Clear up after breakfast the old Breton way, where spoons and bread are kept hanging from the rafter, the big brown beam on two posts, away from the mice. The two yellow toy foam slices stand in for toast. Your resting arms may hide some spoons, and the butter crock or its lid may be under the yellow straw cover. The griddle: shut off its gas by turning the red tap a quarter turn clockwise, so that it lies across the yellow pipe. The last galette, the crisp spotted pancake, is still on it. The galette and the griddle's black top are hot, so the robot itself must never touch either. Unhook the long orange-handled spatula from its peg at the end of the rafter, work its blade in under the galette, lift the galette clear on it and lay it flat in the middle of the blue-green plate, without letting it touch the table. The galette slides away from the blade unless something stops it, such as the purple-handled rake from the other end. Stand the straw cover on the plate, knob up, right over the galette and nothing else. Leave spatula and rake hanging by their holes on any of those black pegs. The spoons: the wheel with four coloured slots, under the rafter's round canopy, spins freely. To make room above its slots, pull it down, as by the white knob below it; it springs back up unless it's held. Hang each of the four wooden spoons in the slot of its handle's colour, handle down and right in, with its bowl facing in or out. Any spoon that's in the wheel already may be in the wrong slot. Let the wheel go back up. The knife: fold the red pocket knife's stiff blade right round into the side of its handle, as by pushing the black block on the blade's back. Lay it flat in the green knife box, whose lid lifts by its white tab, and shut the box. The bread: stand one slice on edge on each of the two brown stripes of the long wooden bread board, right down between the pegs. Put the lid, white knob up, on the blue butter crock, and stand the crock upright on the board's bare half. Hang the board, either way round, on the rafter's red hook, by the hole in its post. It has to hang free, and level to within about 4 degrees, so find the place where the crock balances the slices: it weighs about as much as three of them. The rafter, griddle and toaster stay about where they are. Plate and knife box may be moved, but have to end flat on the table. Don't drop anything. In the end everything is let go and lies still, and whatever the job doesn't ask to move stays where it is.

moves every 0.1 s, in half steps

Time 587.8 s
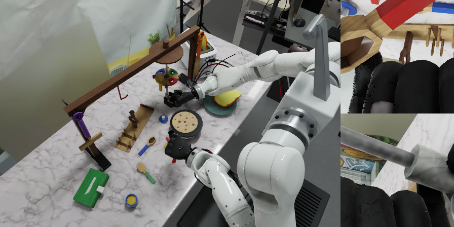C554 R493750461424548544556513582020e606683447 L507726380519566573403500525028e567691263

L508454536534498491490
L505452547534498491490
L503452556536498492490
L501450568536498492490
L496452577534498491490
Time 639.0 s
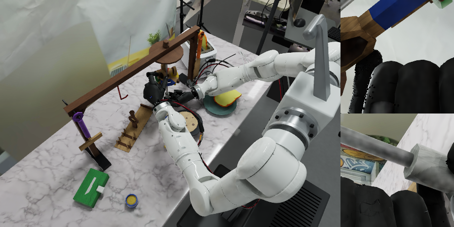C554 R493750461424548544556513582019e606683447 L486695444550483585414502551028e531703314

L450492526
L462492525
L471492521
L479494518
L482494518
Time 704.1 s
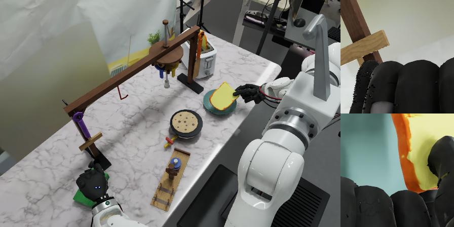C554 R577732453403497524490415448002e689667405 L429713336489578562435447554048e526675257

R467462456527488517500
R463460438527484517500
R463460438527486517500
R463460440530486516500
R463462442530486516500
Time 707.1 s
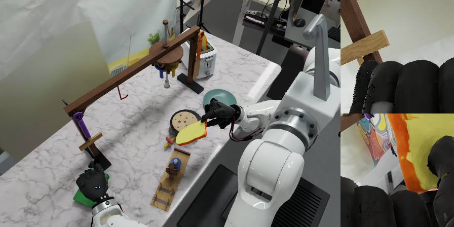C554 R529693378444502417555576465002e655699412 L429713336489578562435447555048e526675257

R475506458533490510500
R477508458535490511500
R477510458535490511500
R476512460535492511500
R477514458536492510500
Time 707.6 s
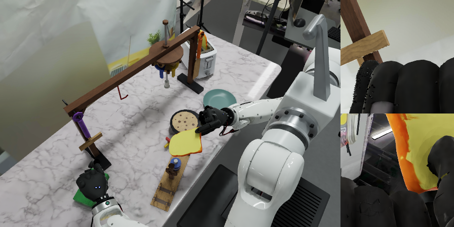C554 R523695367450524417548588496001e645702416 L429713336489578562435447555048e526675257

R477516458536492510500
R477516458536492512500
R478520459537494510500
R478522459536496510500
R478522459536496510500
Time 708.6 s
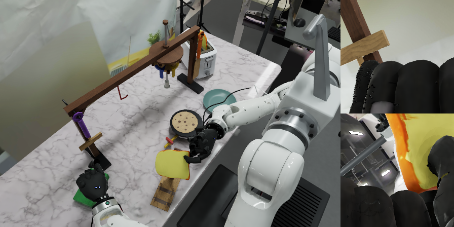C554 R513706346448564443530576558001e626703421 L429713336489578562435447555048e526675257

R484532458537498506500
R483532459538498504500
R485532460538498504500
R485532460537498506500
R486534459537498503500
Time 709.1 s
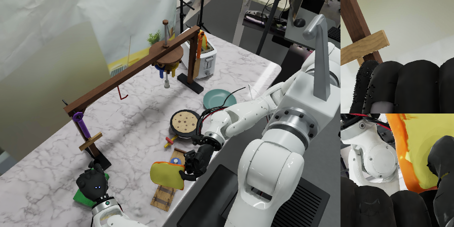C554 R508714336445577468526553581001e615703419 L429713336489578562435447555048e526675257

R485538460539498502500
R485538460539500502500
R486538461538500502500
R488536462534498500500
R488532471531498501500
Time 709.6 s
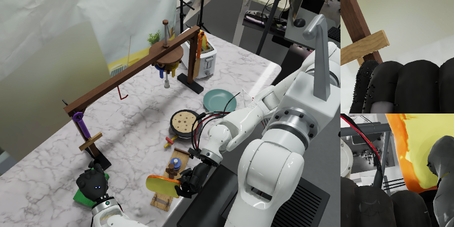C554 R504723326444582494525524594001e604703414 L429713336489578562435447555048e526675257

R491526477525500500500
R495518488514500498500
R497514489512500499500
R495516493513500500500
R496514487512500499500
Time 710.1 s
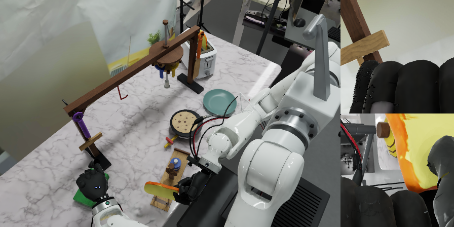C554 R503726323444582505525511596001e599702409 L429713336489578562435447555048e526675257

R496516491512500499500
R496514491512500499500
R495514493512500499500
R495512493512500499500
R497510496507500499500
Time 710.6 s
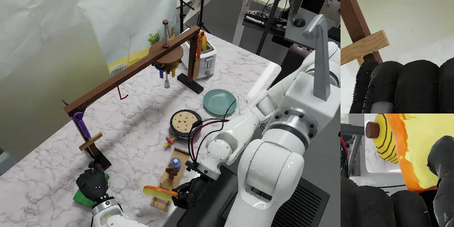C554 R502729320444582512525502597001e595701406 L429713336489578562435447555048e526675257

R500506500
R499504502
R499504502
R499504502
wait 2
R500504500499508497500
R499506497496514495500
R503508495494518495500
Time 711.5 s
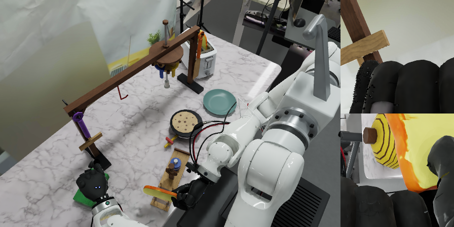C554 R502729320446583515531503595001e596701403 L429713336489578562435447555048e526675257

R501508498495518493500
R502510496496512495500e506504485
R501514498497506496500
R502516501
R499508502
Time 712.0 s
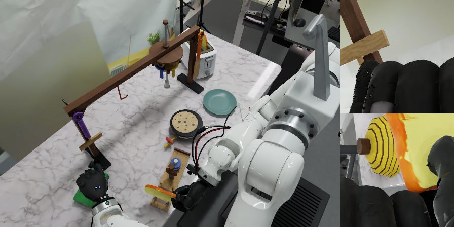C554 R502732320450585517538503592001e598702400 L429713336489578562435447555048e526675257

hold
hold
hold
R501504498499502502500
R504506497
R505512498
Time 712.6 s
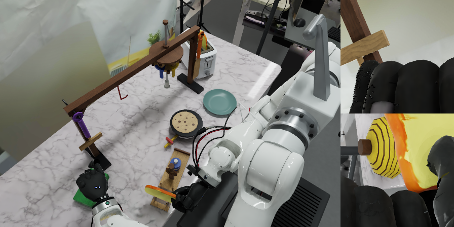C554 R502732319449584517539504592001e598703400 L429713336489578562435447555048e526675257

R503516499
R502512501
R504514500
R503516499
R503520499
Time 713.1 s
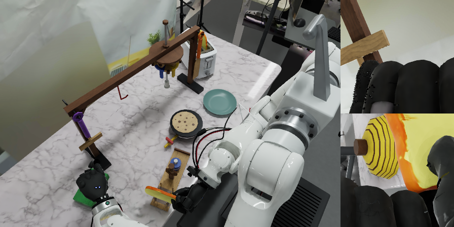C554 R502735319449584517539505592001e599703400 L429713336489578562435447555048e526675257

R502518501
R504514502
R504508500
R504504500
R502504501
R502504501
R502504501
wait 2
R503514499
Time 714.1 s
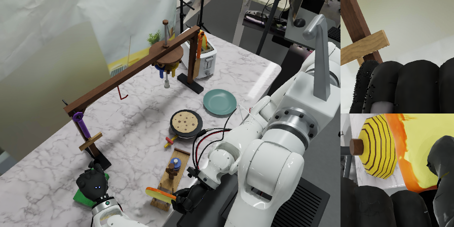C554 R502737319449584517539504592001e599703400 L429713336489578562435447555048e526675257

R501524498
R501526498501502498500
R500520500
R500516500503500499500
R500516500
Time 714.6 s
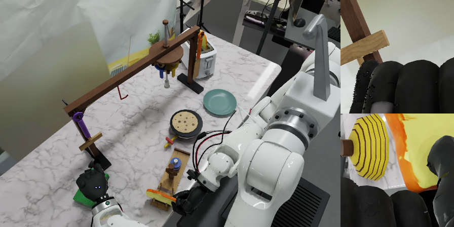C554 R502742319450585519540503592001e599703399 L429713336489578562435447555048e526675257

R500510500
R498508499
R498510499503500499500e489496503
R501514498e489496503
R500510500503500499526
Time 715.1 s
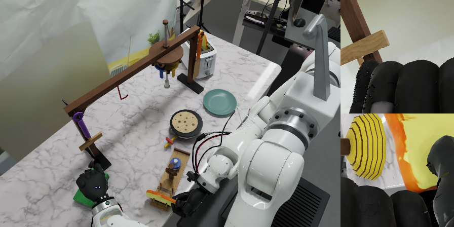C554 R502744318450584519539503592005e598702399 L429713336489578562435447555048e526675257

R501510503501500498526
R500506504501500498516
R499500502
hold
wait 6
R511462497
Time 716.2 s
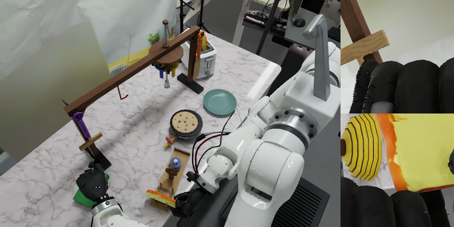C554 R502744319451585520540501592023e598703400 L429713336489578562435447555048e526675257

R521426495
R519410515488504498500
R517424541480508494500
R511448565480512492500
R509458561477510492500
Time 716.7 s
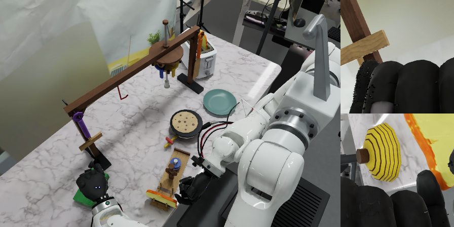C554 R507729328457589513545509589023e604704405 L429713336489578562435447555048e526675257

R508466567477512492500
R503478542487508495500
R504478540487508495500e517500524
R512476551482510491500e525498531
R505468573483514493500
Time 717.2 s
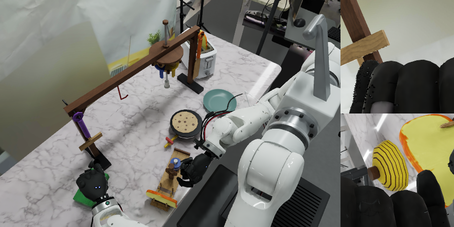C554 R509723342464593502553518583023e612705412 L429713336489578562435447555048e526675257

R502474544488508496500
R507480542489508494500
R512478554484512492500
R510474571482516491500
R507480547489510494500e516494529
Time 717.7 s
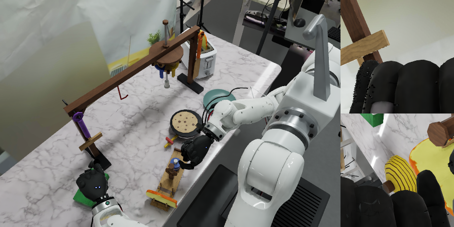C554 R511718355471595494562524575023e619705416 L429713336489578562435447555048e526675257

R509480548491510495500e515490532
R512476558489514494500
R513472570486518493500
R511482544491510495500e517492523
R512484547494512495505e516488531
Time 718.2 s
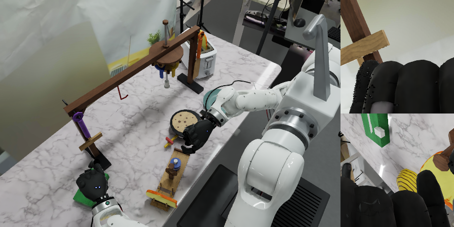C554 R514714368476596488571526565024e625703422 L429713336489578562435447555048e526675257

R515480558493516492505
R516476569490520493500
R512484547494512495500e520488526
R516486547496514495500e518484534
R519482559497518494500
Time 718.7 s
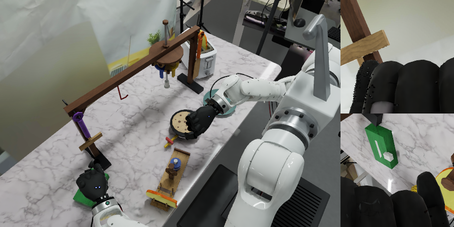C554 R518710382480597485581525553026e630700428 L429713336489578562435447555048e526675257

R523480568495520493500
R514486546496512495500
R517488545498514495500e520480531
R523488555499518493500e526476536
R523482568501520494500
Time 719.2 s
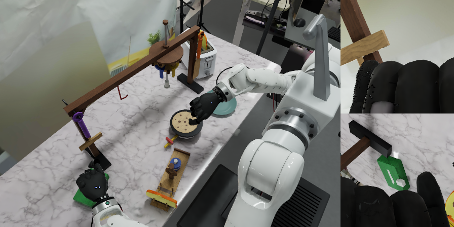C554 R524707396485598485589520540026e636697433 L429713336489578562435447555048e526675257

R515486544499514497500
R519490546500514496500
R525492556501518494500
R527488570503522495500
R520492544500514496500e524484515
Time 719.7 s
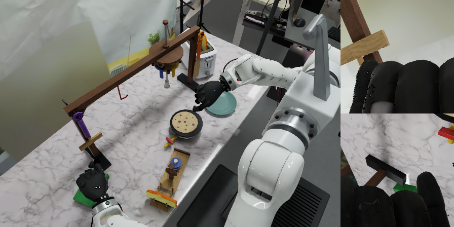C554 R529704410488598487595515527026e642693436 L429713336489578562435447555048e526675257

R520492544502514496500e524482515
R525492556505516496500
R528492567505518496500
R520494544502512496500
R519496546504512497500
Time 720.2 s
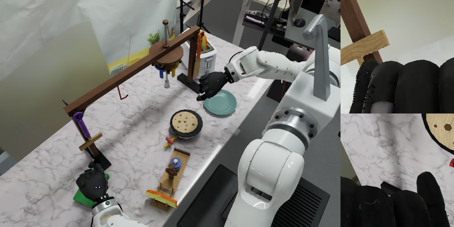C554 R535703422490599491598511516026e649689439 L429713336489578562435447555048e526675257

R524496558506514497500
R530496568507518495500
R520496544504512497500
R518498543504510497505
R522500557505510498505
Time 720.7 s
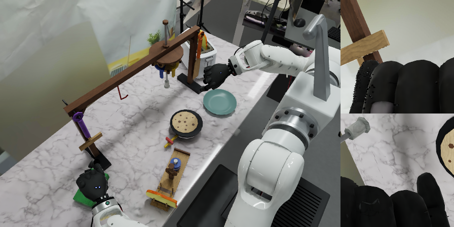C554 R540702436492600497600508506029e654684441 L429713336489578562435447555048e526675257

R528500571508512497500
R520502549505510496500
R519502546505508496500
R523502559508506497500
R527504573510508498500
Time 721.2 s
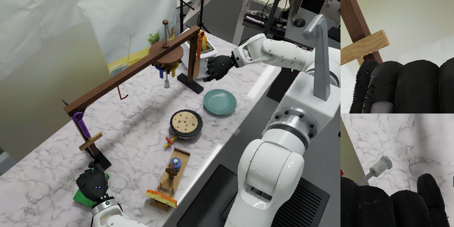C554 R546701450494600504600506499030e661678442 L429713336489578562435447555048e526675257

R520504549505506498500
R518504548505506498500
R520504560508504497500
R525506574509504496500
R519506550505504498500
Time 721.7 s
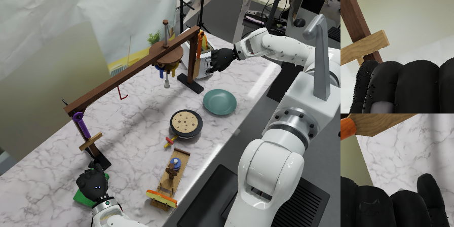C554 R551702464496599511600505496030e665674442 L429713336489578562435447555048e526675257

R516506551505502498500
R519506559505500498500e516472508
R524506576508502497500e517466511
R518506552505502498500
R517508549505500498500
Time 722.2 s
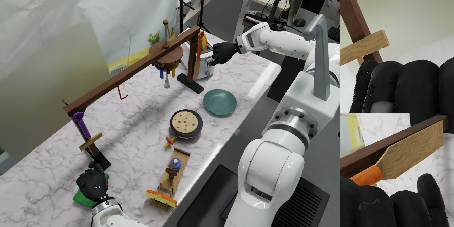C554 R554702478496599516600504497030e668669444 L429713336489578562435447555048e526675257

R518508561508498497500
R521508576510498498500e510462516
R516506551505498498500e509464514
R518508552505498498500
R516508560507496499500
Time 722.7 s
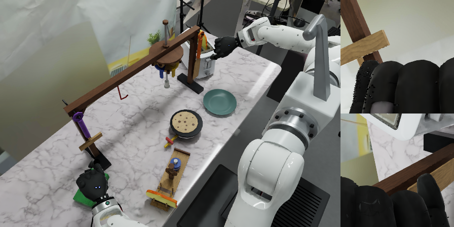C554 R558704492496597523600504501030e669663447 L429713336489578562435447555048e526675257

R521510576510498498500
R513506552505498498500
R513506552505496498505e496470516
R512506563507492499505
R518510573509494500500
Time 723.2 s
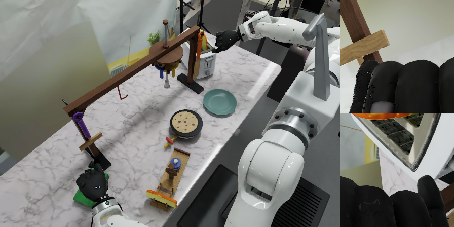C554 R561705507495596529600503507034e667656451 L429713336489578562435447555048e526675257

R515508553505498498500
R514508543504498497500
R509504539504496500500
R509506539504496500500
R508504531
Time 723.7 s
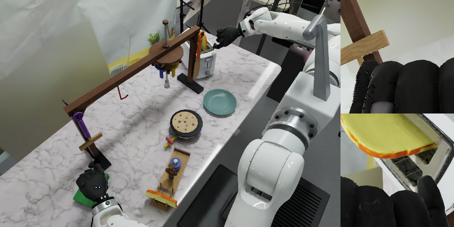C554 R563706517495594533599502511034e665654453 L429713336489578562435447555048e526675257

R507502526503498499500
R505504521
R503504515502498501500
R503504515
R503504515503500499500
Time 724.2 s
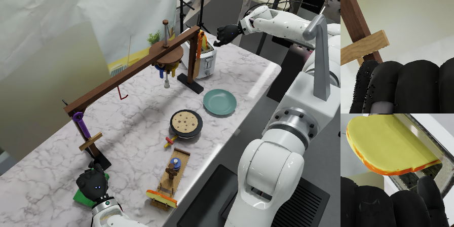C554 R564706522494594534599502512034e663655454 L429713336489578562435447555048e526675257

R503502515
R503502508
R503504504
R502504501
hold
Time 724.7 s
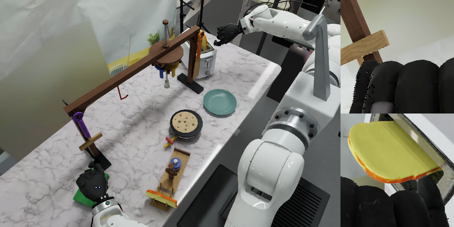C554 R565706524494594535599501512034e661656455 L429713336489578562435447555048e526675257

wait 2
R486466509500492500500
R471430516501486498500
R448444522503478499500
R433488519501470498500
R457510509497482496500
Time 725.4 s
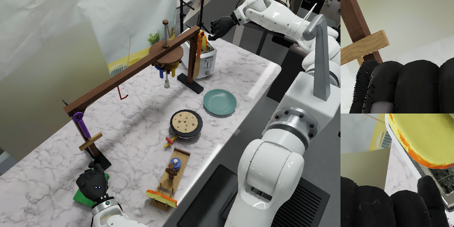C554 R554699526490593534595499530034e649659460 L429713336489578562435447555048e526675257

R461514514499484497500
R455526513499480497500
R460526508498484499500
R485526512501494498500
R495532509
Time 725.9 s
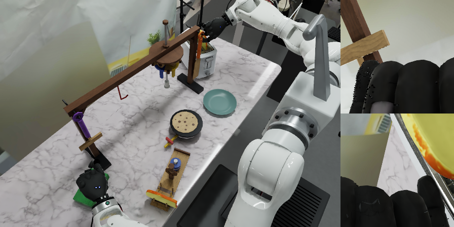C554 R546704529488594533591497541034e637660463 L429713336489578562435447555048e526675257

R495534504
R497528505498498499500
R498522504
R500516504
R501514503
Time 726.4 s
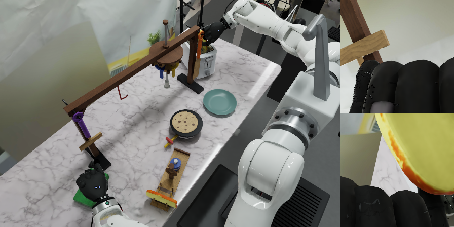C554 R546710529488594532591497542034e634662463 L429713336489578562435447555048e526675257

R499516502
R500516500
R500516500
R502512501500500500464
R502508501500500500464
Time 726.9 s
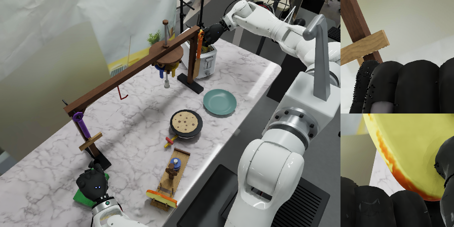C554 R545713530488594532591497542009e633663463 L429713336489578562435447555048e526675257

R503504499500500500491
R501504498
hold
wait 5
R500472500
R500442500
